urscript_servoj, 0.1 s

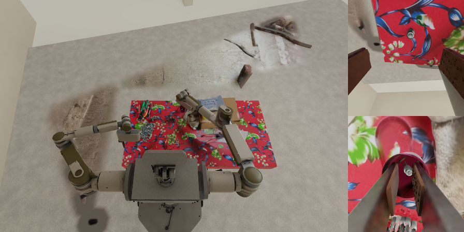R joints -16 99 -28 -102 -69 -107, 680 -109 47, 15 7 -99, -55 -82 -14, 16. L joints 15 46 -117 -90 94 -75, 301 289 120, -27 7 -96, 2 -100 -8, 84. Camera -117 -29 1349, 48 0 -88, 1 -100 1
servoj([-0.2753, 1.7265, -0.4935, -1.7808, -1.1959, -1.8640]) # right
rq_move(207) # right
servoj([0.2610, 0.8099, -2.0338, -1.5688, 1.6450, -1.3140]) # left
rq_move(0) # left

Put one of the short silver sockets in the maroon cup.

servoj([-0.2746, 1.7220, -0.5021, -1.7808, -1.1973, -1.8595]) # right
rq_move(183) # right
